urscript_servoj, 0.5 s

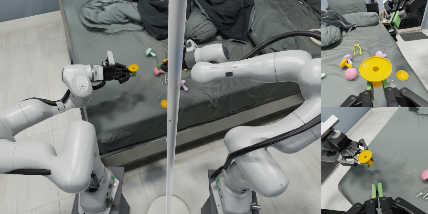R joints -61 56 83 -141 -20 178 -32, 510 41 260, 22 83 -51, 87 -41 -29, 5. L joints 95 89 -75 -143 34 158 73, 526 180 193, 32 -90 -31, -94 -34 3, 21. Camera -313 -7 1138, 55 3 -83, 4 -100 -1
servoj([-1.0618, 0.9794, 1.4543, -2.4667, -0.3495, 3.1086, -0.5544]) # right
rq_move(239) # right
servoj([1.6651, 1.5469, -1.3024, -2.4963, 0.5867, 2.7511, 1.2720]) # left
rq_move(195) # left

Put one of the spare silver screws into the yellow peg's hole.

servoj([-0.9628, 1.4192, 1.4526, -2.3118, -0.4781, 2.9839, -0.8856]) # right
rq_move(255) # right
rq_move(254) # left
